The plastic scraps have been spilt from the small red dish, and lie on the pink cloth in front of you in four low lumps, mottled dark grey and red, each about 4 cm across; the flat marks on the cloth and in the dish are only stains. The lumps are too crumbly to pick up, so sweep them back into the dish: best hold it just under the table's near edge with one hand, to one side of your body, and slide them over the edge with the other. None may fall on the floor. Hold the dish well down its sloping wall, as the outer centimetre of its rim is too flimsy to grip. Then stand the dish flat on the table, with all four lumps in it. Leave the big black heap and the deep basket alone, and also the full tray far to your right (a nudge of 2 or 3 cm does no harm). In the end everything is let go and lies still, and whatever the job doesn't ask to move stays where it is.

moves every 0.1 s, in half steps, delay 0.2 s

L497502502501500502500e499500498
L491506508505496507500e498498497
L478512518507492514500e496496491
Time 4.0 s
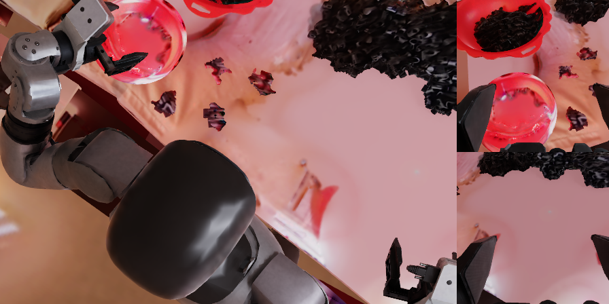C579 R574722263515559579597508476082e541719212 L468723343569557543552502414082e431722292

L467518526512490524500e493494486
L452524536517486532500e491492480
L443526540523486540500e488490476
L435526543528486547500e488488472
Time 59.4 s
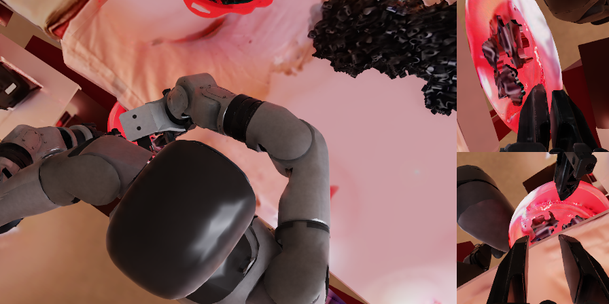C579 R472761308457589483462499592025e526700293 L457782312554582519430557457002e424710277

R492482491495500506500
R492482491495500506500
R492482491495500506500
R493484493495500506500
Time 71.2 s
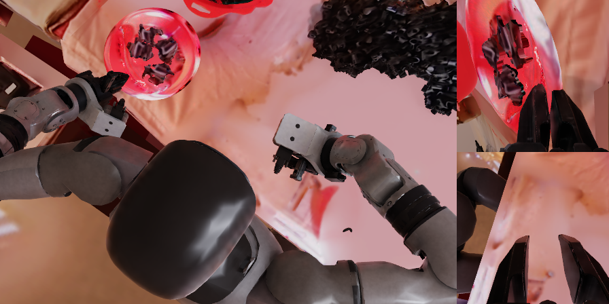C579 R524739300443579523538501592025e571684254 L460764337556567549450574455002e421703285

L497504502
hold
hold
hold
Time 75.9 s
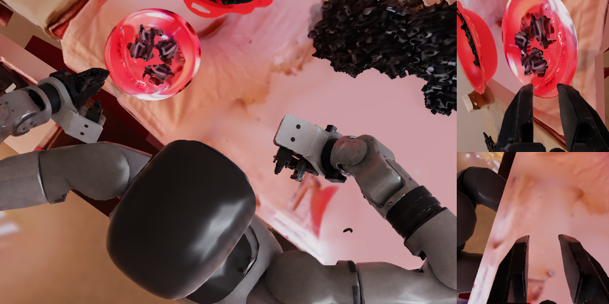C579 R524739300443579523538501592025e571684254 L454748332555567549449574456019e420687278

done
